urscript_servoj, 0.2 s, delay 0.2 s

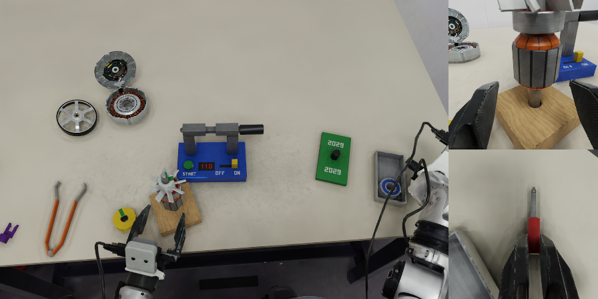R joints -21 -35 -40 22 40 59 -35, 261 -458 15, 35 -58 -74, -85 -52 1, 10. L joints -31 54 -89 1 -43 -47 37, 298 81 69, 88 -47 0, -47 -88 -2, 61. Camera 60 31 687, 48 -12 -87, -25 -97 0
servoj([-0.3615, -0.6152, -0.7025, 0.3824, 0.6972, 1.0331, -0.6115]) # right
rq_move(223) # right
servoj([-0.5397, 0.9452, -1.5511, 0.0257, -0.7510, -0.8195, 0.6459]) # left
rq_move(66) # left

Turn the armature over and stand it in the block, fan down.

servoj([-0.3641, -0.6112, -0.7024, 0.3913, 0.7076, 1.0414, -0.6180]) # right
rq_move(255) # right
servoj([-0.5388, 0.9365, -1.5499, 0.0191, -0.7392, -0.8185, 0.6514]) # left
rq_move(70) # left
